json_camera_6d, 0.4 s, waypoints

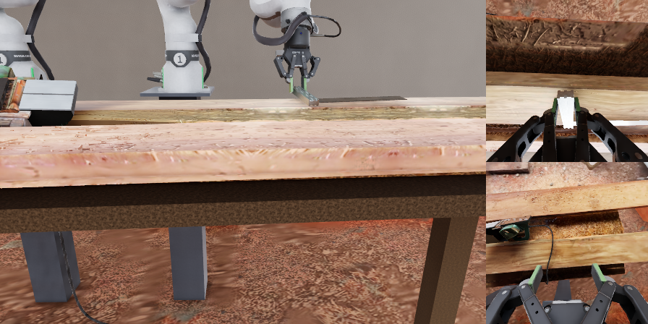R -868 -525 783, -1 98 -19, -100 -1 -2, 85. L 161 -218 1004, 2 100 2, 99 -3 15, 29. Camera 217, 0 -95 -30
{"right": {"position": [-0.868, -0.525, 0.783], "rotation": [0.023, -0.189, -0.982, -1.000, -0.012, -0.021], "gripper": 0.085}, "left": {"position": [0.161, -0.218, 1.004], "rotation": [-0.148, -0.021, 0.989, 0.989, -0.025, 0.148], "gripper": 0.029}}

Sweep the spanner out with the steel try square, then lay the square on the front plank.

{"right": {"position": [-0.869, -0.525, 0.783], "rotation": [0.023, -0.189, -0.982, -1.000, -0.012, -0.021], "gripper": 0.085}, "left": {"position": [0.172, -0.207, 1.007], "rotation": [-0.148, -0.011, 0.989, 0.989, -0.029, 0.147], "gripper": 0.045}}
